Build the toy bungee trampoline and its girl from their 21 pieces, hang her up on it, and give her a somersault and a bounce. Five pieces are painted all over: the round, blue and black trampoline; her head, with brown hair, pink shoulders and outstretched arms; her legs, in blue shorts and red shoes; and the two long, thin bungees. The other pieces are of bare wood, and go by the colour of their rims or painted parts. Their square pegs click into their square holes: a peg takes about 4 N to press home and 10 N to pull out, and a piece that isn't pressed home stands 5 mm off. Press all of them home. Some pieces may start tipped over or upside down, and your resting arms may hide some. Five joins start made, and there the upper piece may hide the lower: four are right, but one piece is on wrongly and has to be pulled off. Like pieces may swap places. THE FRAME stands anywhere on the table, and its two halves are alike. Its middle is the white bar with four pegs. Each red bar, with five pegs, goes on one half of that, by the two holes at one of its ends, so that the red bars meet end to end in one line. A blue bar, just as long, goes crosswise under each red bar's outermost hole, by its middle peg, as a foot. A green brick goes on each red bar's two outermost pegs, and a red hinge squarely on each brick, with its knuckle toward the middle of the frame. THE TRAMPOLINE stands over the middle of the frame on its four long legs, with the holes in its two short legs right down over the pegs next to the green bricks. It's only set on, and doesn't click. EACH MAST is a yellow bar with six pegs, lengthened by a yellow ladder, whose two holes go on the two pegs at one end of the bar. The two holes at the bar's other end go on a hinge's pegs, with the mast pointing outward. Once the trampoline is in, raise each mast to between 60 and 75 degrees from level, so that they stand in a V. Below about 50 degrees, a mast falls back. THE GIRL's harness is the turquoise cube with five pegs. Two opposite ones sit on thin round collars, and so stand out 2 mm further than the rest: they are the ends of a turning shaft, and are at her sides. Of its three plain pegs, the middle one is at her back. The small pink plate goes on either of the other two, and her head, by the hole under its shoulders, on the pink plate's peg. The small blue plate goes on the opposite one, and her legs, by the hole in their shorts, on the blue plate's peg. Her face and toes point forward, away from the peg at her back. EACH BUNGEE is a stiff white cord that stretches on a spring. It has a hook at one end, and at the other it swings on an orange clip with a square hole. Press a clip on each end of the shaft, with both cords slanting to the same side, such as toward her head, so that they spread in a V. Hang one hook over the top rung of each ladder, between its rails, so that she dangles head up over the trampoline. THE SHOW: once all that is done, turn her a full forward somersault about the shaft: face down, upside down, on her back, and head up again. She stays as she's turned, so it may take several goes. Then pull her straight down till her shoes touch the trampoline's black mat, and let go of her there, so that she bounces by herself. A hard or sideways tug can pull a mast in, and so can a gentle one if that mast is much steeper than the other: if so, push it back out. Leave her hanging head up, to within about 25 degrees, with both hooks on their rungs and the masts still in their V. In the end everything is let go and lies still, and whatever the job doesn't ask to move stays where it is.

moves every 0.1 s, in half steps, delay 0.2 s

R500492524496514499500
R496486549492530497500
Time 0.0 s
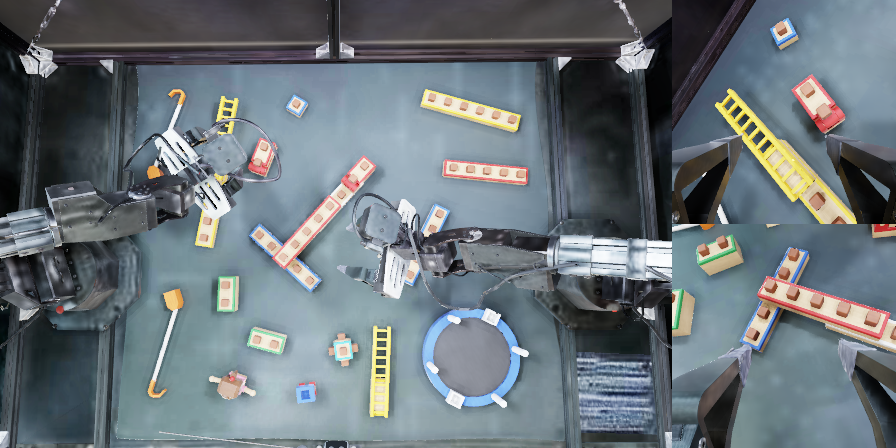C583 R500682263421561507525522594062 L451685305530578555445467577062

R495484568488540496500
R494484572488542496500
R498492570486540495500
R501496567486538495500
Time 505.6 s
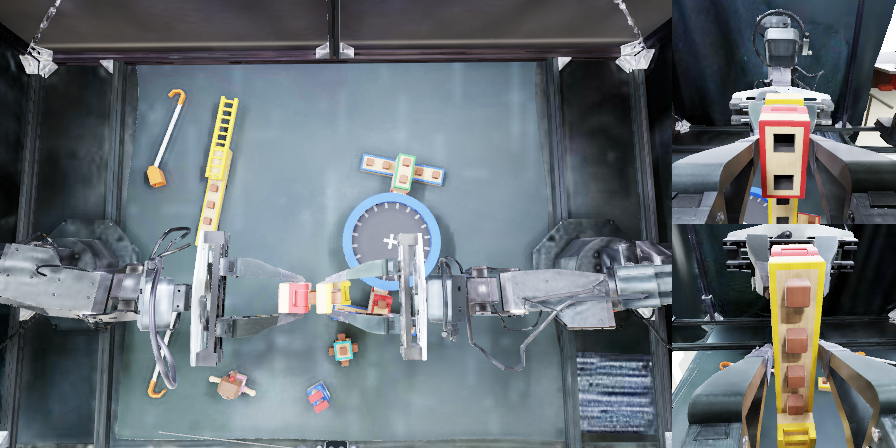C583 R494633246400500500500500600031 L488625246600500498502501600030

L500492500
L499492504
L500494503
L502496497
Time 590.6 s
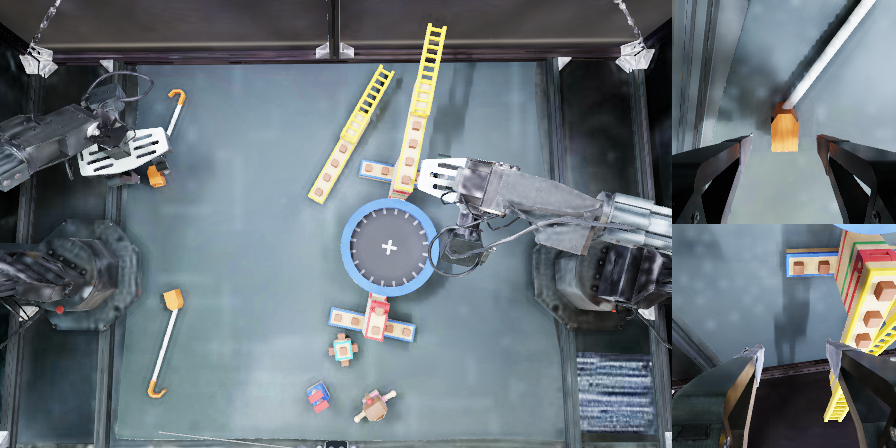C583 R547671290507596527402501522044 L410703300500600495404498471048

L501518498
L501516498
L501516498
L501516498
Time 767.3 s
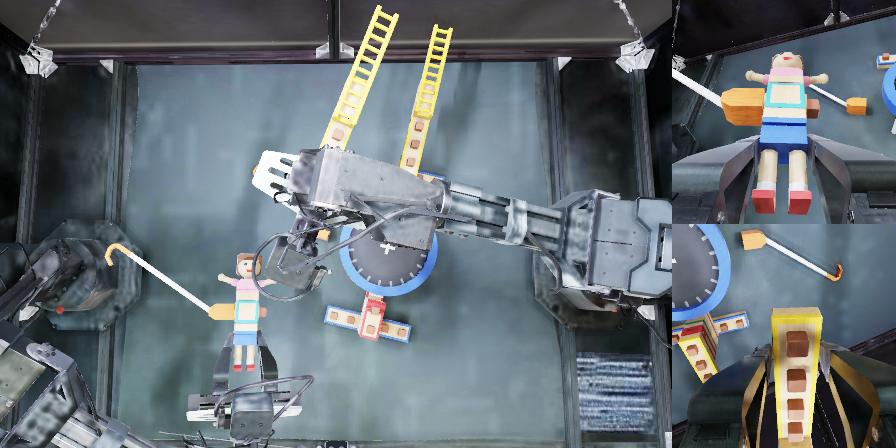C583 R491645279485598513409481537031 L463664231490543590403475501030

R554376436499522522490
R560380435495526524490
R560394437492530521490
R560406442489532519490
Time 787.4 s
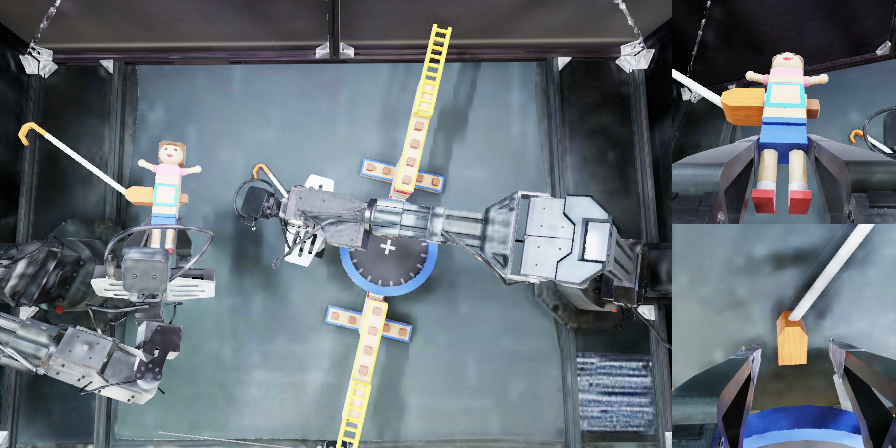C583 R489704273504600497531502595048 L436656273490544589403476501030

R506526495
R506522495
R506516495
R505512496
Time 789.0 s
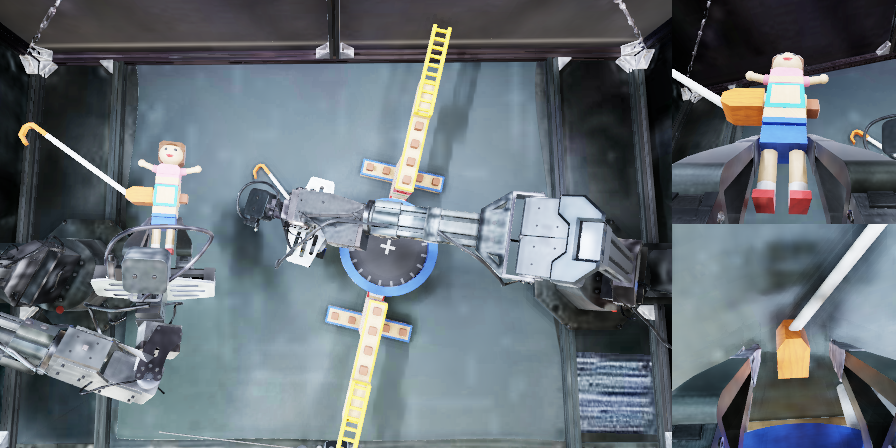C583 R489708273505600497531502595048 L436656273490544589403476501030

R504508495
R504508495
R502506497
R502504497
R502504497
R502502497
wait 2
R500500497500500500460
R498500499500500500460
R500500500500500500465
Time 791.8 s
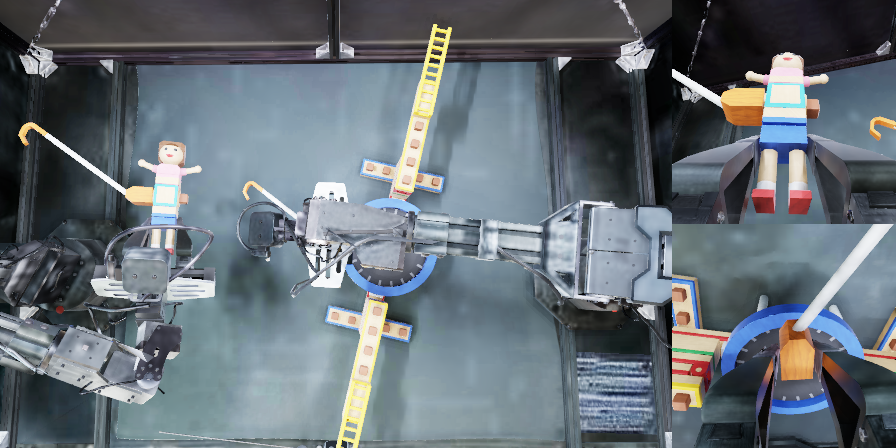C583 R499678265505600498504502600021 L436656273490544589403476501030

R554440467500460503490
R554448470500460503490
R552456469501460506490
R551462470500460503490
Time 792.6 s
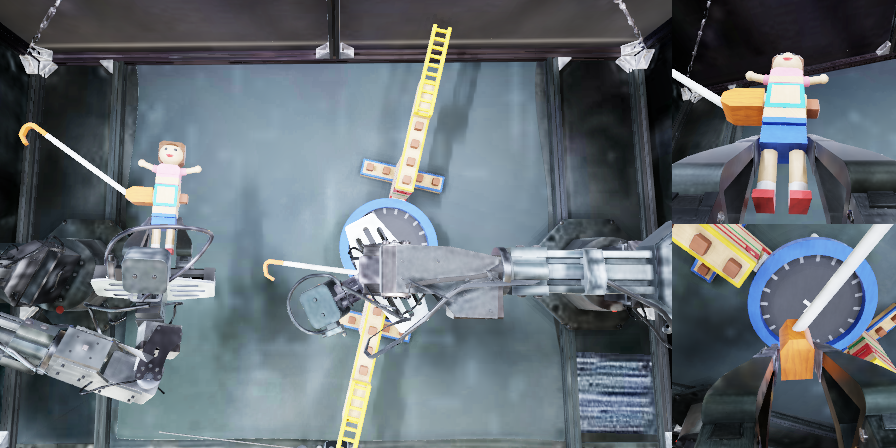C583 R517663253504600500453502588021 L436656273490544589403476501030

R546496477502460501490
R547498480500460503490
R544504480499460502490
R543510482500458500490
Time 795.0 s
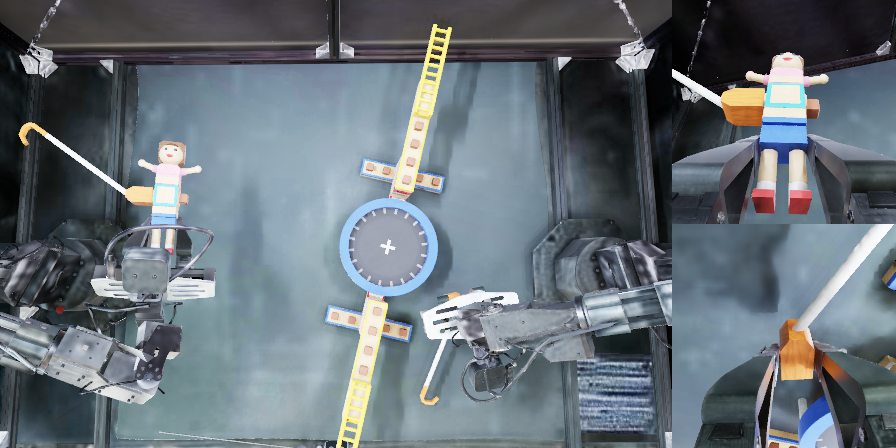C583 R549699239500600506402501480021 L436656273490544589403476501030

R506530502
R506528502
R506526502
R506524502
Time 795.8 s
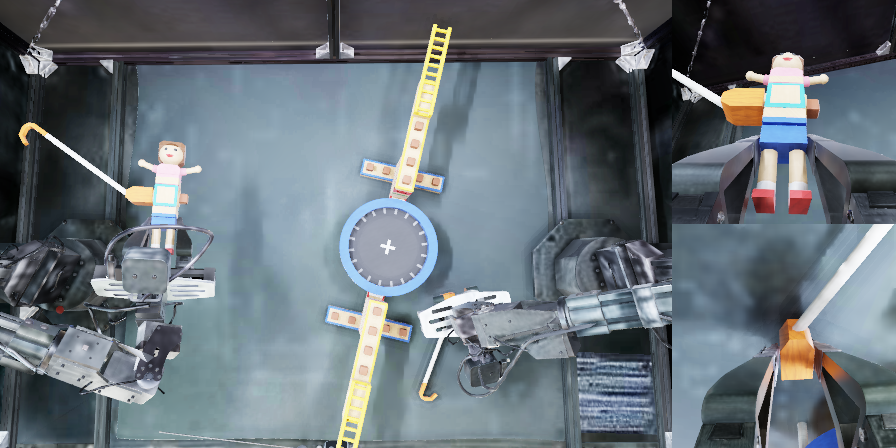C583 R549706238500600506402501478021 L436656273490544589403476501030

R508510503
R506508502
R508508503
R508508503
R506508502
R506508502
R506508502
R506508502
R506508502
R506508502
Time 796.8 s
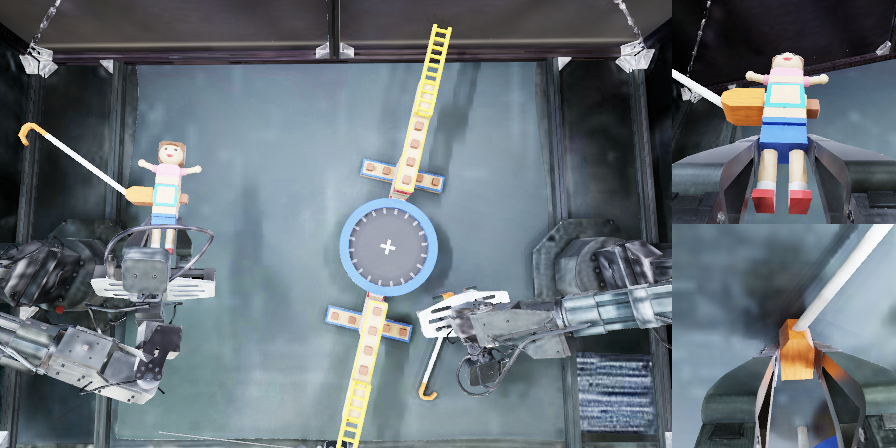C583 R549708238500600506402501478021 L436656273490544589403476501030

R504504501
R502502501
R502502501
R502502501
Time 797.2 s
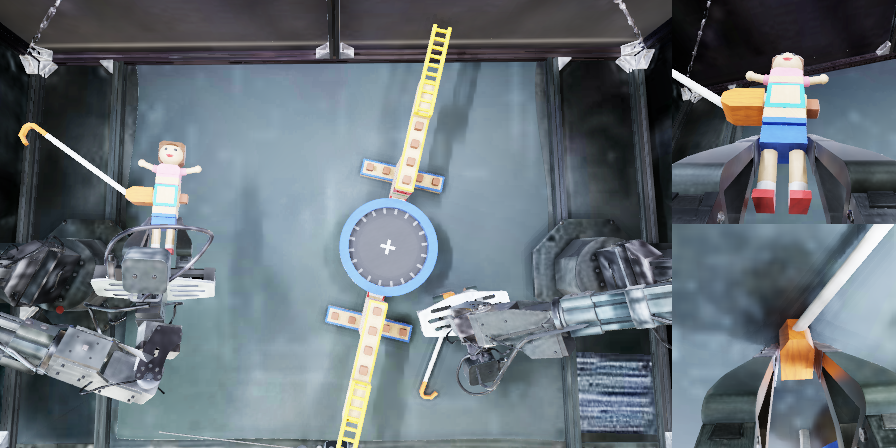C583 R550709238501600506402502478021 L436656273490544589403476501030

R502502501501500498515
R502502501501500498515
R502500501501500498512
R501500498
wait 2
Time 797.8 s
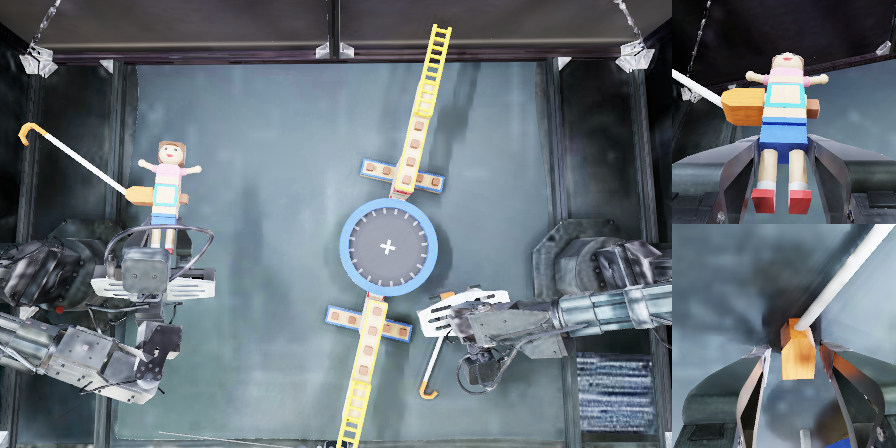C583 R550709239501600507403503478034 L436656273490544589403476501030

hold
R498472499
R498444496
R494432495498500506517
R493436493499500509517
R494460495500500507509
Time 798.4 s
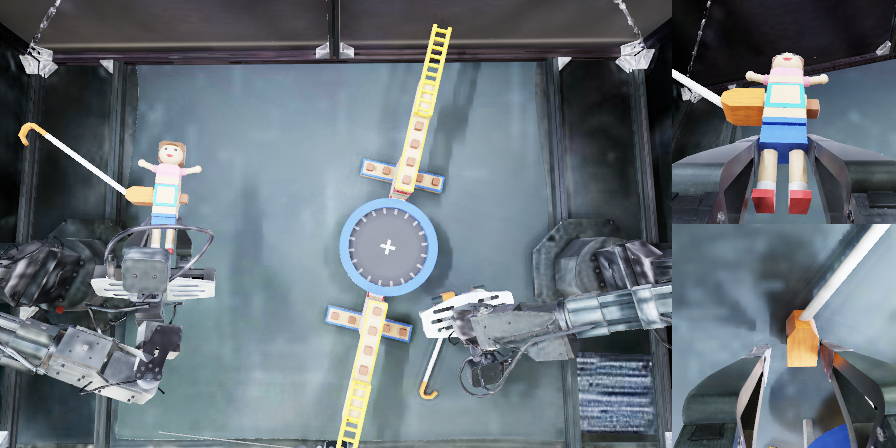C583 R551704239503600508403505478038 L436656273490544589403476501030

R494478495
R492488497
R491490499
R492490497
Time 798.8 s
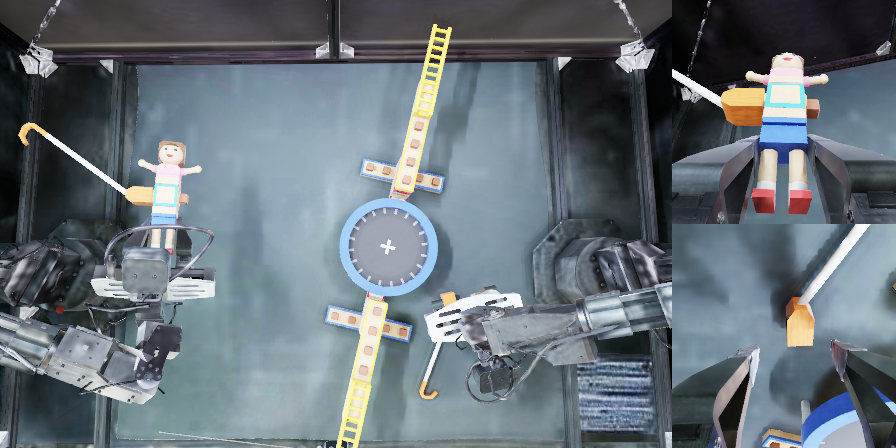C583 R551699238501600508403503478051 L436656273490544589403476501030

R492492497
R492492497
R492492497
R492492497
R492492497
R491492499
R494496498
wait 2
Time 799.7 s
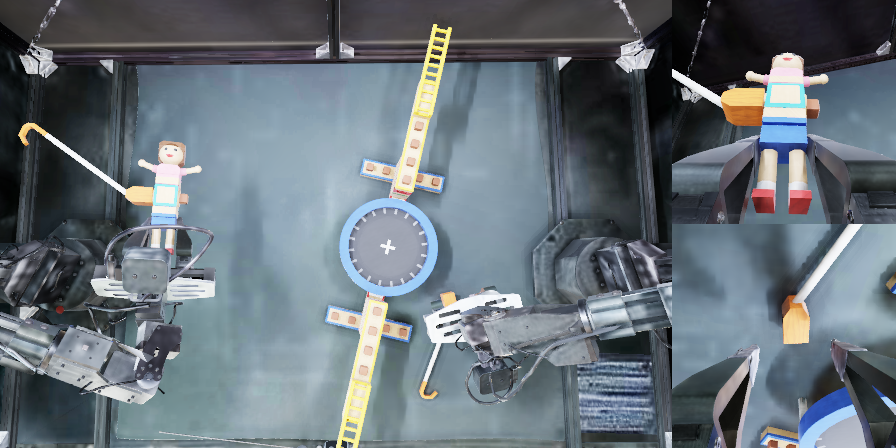C583 R550698238500600508402502478051 L436656273490544589403476501030

hold
R497516500
R496530499
R497540500
R506532502
R509528504
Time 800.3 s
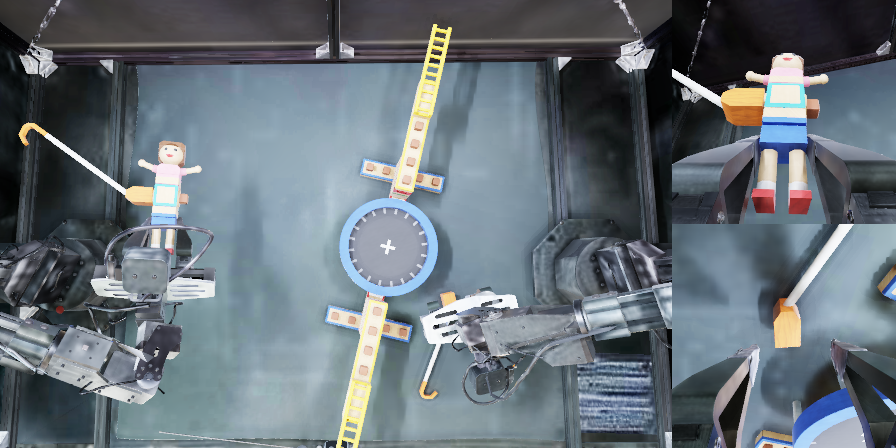C583 R549699238498600507402500478051 L436656273490544589403476501030

R511528505
R511528505
R509528504
R511528505
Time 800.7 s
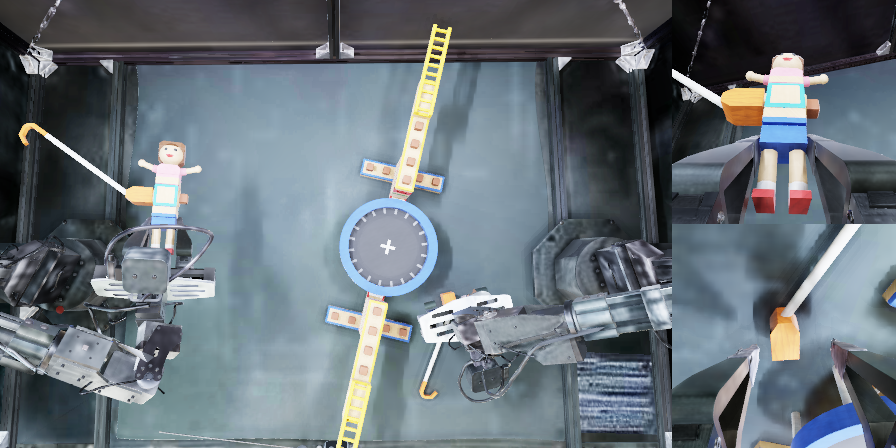C583 R548703237498600507403499478051 L436656273490544589403476501030

R510526507
R511526508
R510520507
R511514505
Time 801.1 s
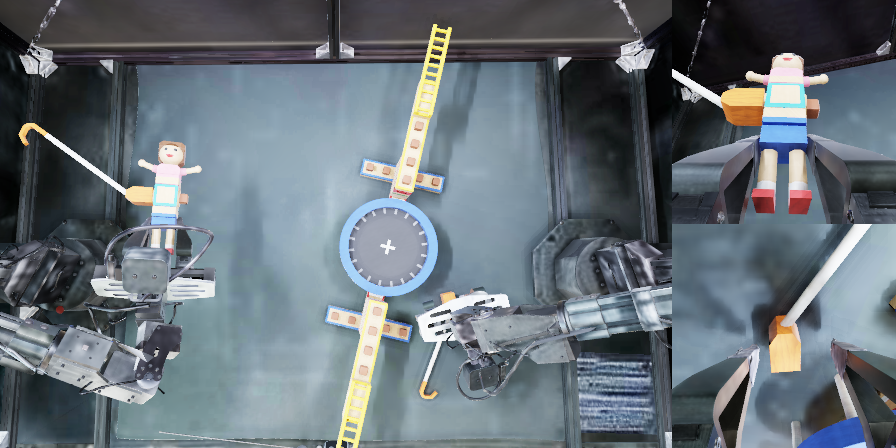C583 R548706237498600507403499477051 L436656273490544589403476501030

R513510507
R513510507
R513510507
R511508505
R511508505
R510508507
R510508507
R511508505
R511508505
R510508507
R511508505
R511508505
R510508507
R510508507
R511508505
R511508505
R510508507
R510508507
R511508505
R511508505
R511508505
R510508507
R510508507
R508508506
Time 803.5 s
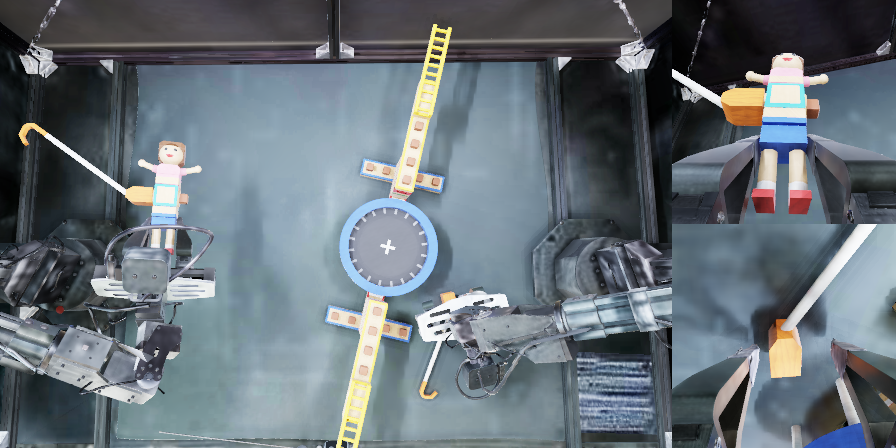C583 R548707237498600507403500477051 L436656273490544589403476501030

R506508505
R506508505
R509506504
R506506505
R506506505
R506506505
R506506505
R506506505
R506504505
R505502504
hold
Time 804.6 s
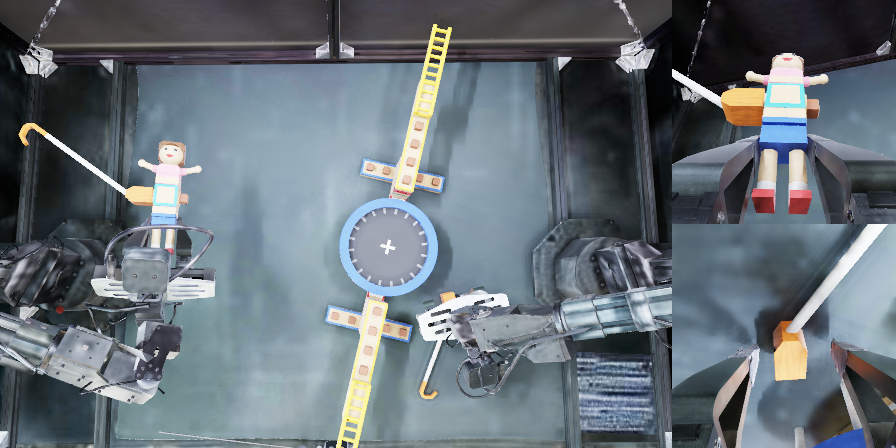C583 R549708238499600507403501477051 L436656273490544589403476501030

hold
hold
R502500501499502502460
R499502502499502502460
R499500502499500502463
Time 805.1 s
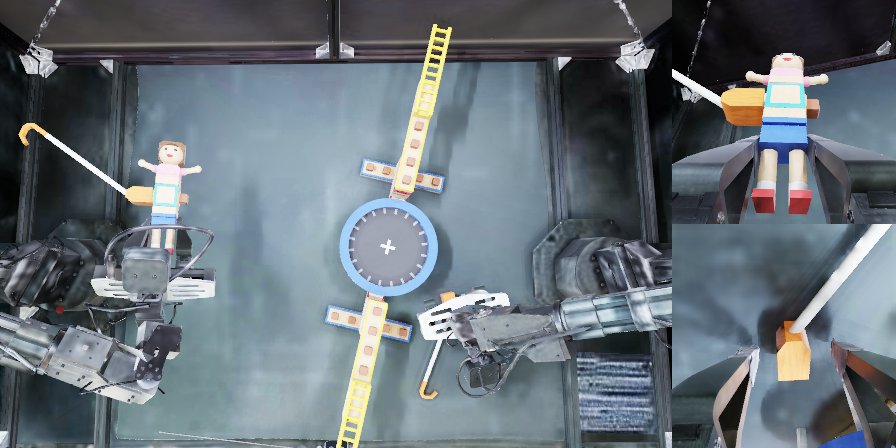C583 R549708238499600507403501478044 L436656273490544589403476501030

R500498500500500500479
R498498499500500500480
R498498499500500500480
hold
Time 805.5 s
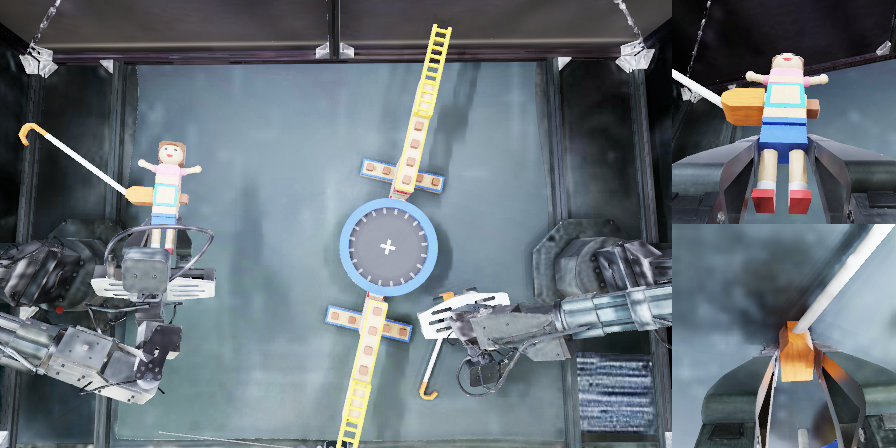C583 R549709238499600507402501478021 L436656273490544589403476501030

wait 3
R519462494499504502490 L494456501496498499490
R539424491499506502490 L490410503492496497490
R550404489494518505490 L483398507481494486490
R555408488491528506490 L479408509471494479490
R543424492491536506490 L483438507466494475490
R533440492489538505490 L488462503464496474490
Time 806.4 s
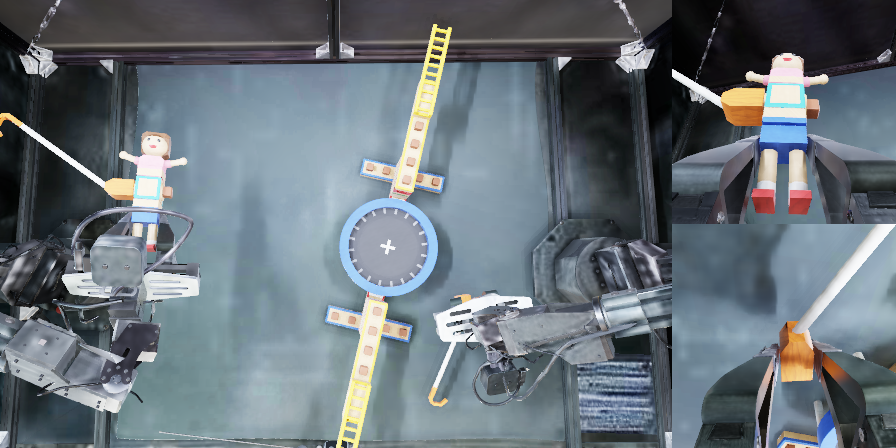C583 R555696237498600506401499487021 L433643274490551586402479501030

R517452493489538505490 L498482496464498474490
R507456493488538506490 L504492491463500473490
R498458496490540507490 L511500485463502473490
R491460499489540509490 L516504482466502473490
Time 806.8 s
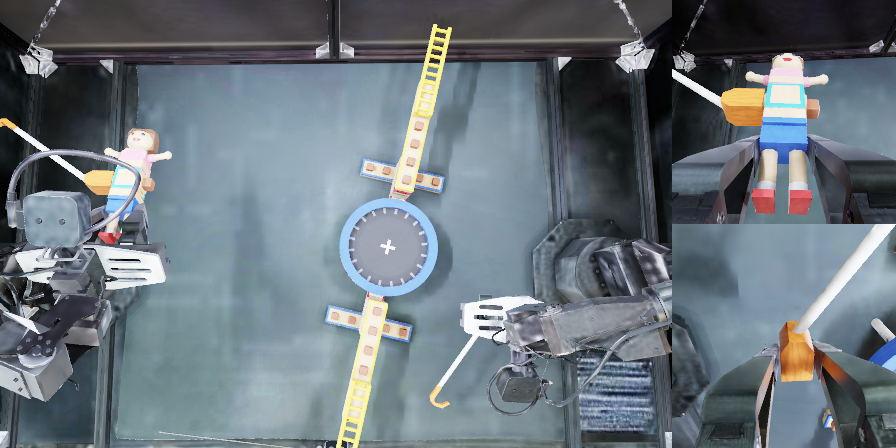C583 R561687237496600502400496508021 L431637275495566575400493500030

R487462498487540508490 L521506478466502473490
R484464498487540508490 L525506476465500470490
R481466499488542506490 L527504473465498470490
R478466499488542506490 L531504468465498470490
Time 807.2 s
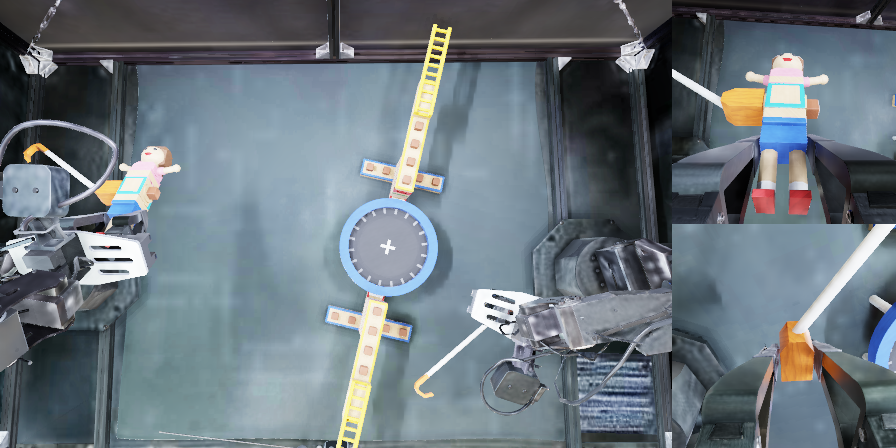C583 R561680236492600496407494535021 L432638272509582557401511500030

R476466500487540508490 L533502465465498470490
R473466500487540508490 L534502463465498470490
R472466502487540508490 L534500463467496471490
R469466502487540508490 L535502461466496473490
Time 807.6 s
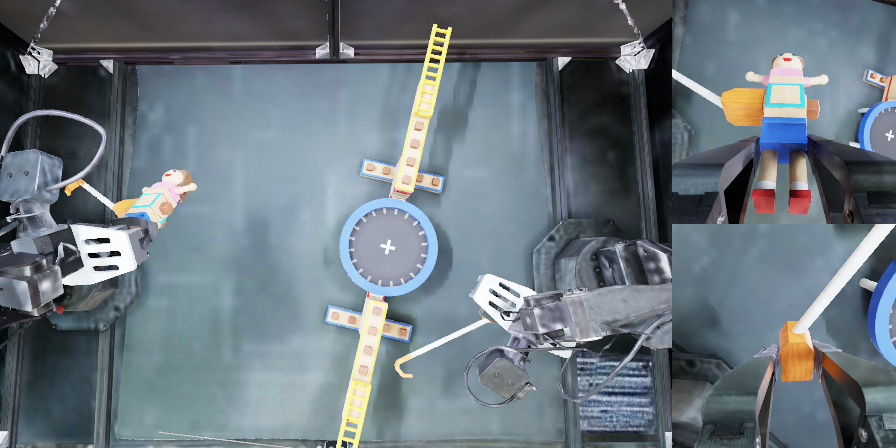C583 R558676237488599492419495558021 L436639267523589539404528494030

R468468504485540507490 L537502460466496473490
R468466504485542507490 L538500461466494473490
R465468507485542507490 L538496461466494473490
R464468506485540507490 L540494462464494474490
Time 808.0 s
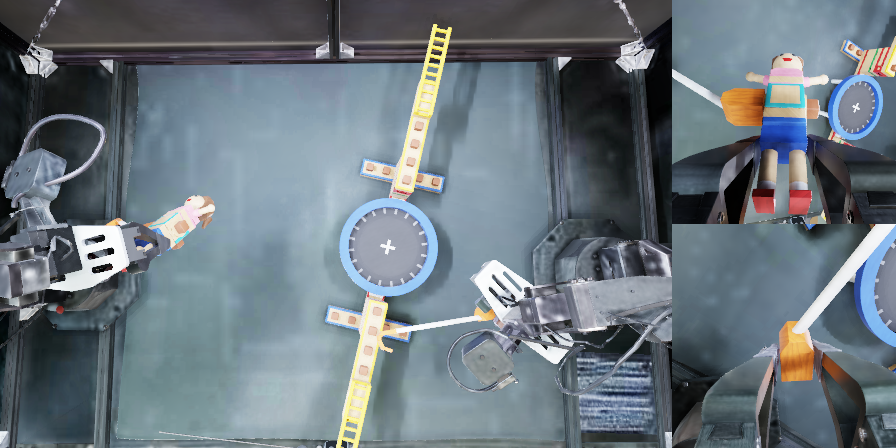C583 R554671237483598489436498577021 L441638261538590522411542483030

R460468508485540507490 L540490465463492473490
R459470509484540508490 L540486465463490473490
R457470511484540508490 L542484466463490473490
R456472513485540507490 L541484468464490474490
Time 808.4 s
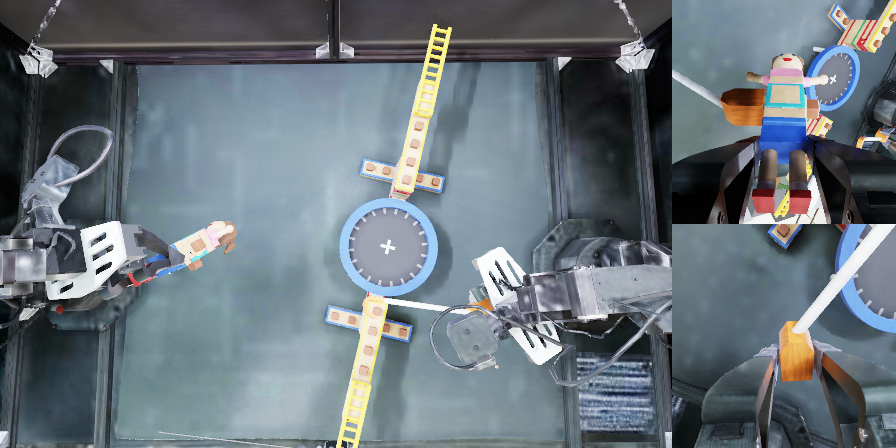C583 R549666239477596486458503591021 L447637256552586506419551469030

R453470513485540507490 L542480473463490476490
R454470516485540507490 L542478476463488476490
R453470518484540508490 L540478482462486475490
R451470519484540508490 L541478485462486475490
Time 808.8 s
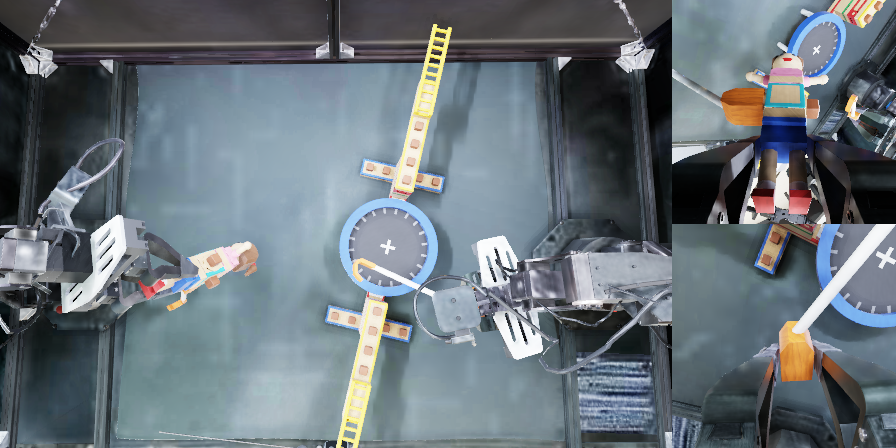C583 R543662241471594484481511598021 L453634251564577493430554453030

R450472521484540508490 L540478492463484476490
R448470524484540508490 L541476495463484476490
R448472527484540508490 L540476502462482477490
R447472528483540510490 L539478508462482477490
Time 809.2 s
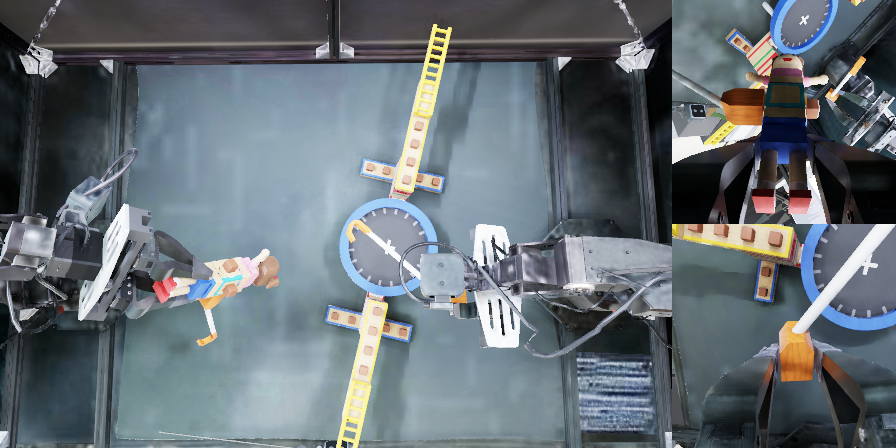C583 R537659244465592483503519598021 L458631249573566485441552438030

R447472528483538510490 L538482515462480477490
R445470532483538510490 L539486521462478480490
R445472534483538510490 L538492530464476481490
R446472537483540510490 L537494534464476481490
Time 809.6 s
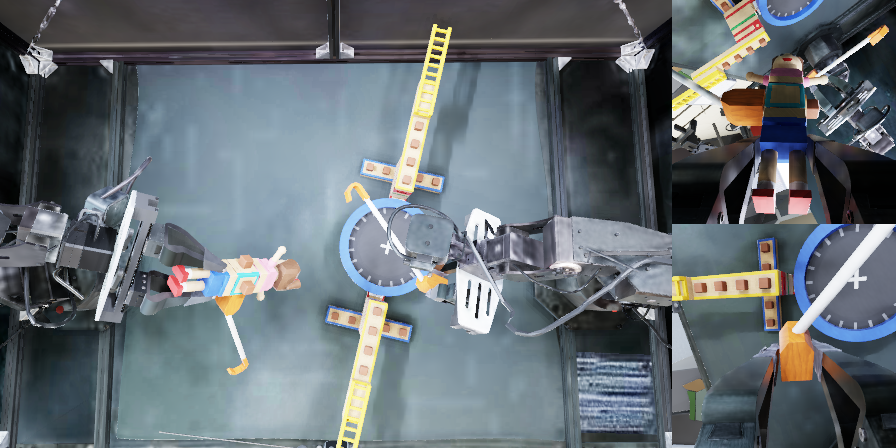C583 R529655249458589483528531591021 L464627251584551481456542421030

R445474539483540510490 L534504545463474483490
R443474540483538510490 L534512552462472485490
R443474545485538511490 L531528560464470489490
R443474548485538511490 L527540564464470491490
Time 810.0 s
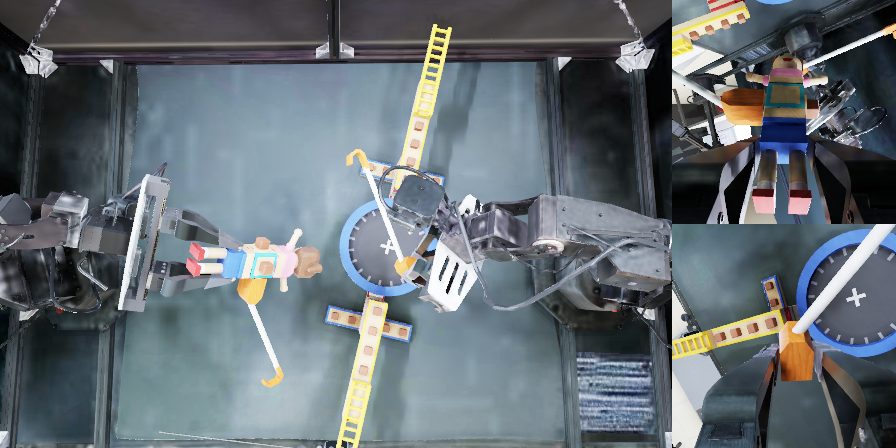C583 R521653255451586485548541577021 L470627257591538484472529408030

R459478532490524510490 L519532546475480494490
R463482530491520509490 L514540542477482498490
R460482531489522509490 L512554541478482499490
R459480537489524509490 L511562545477480501490
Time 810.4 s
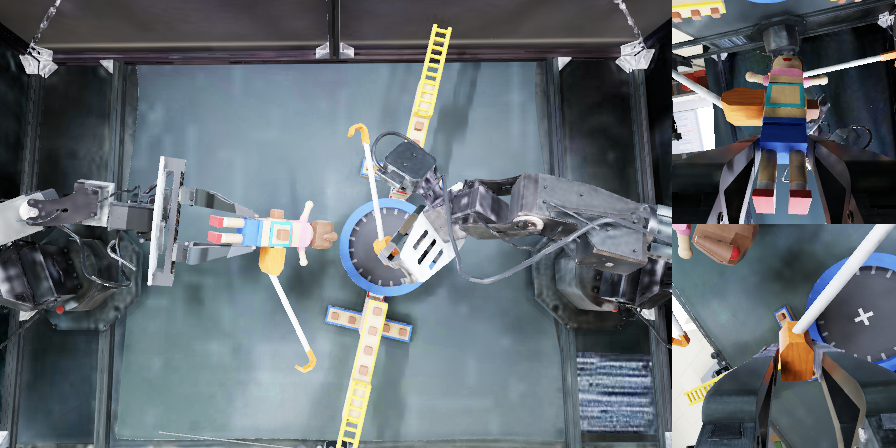C583 R514651261446583487561549563021 L473633266594532491486514402030

R457482538490526510490 L508570540480482503490
R456482540490526510490 L505576534484486505490
R456482540490526510490 L504580528485488507490
R449486550487528511490 L503552520489492505490
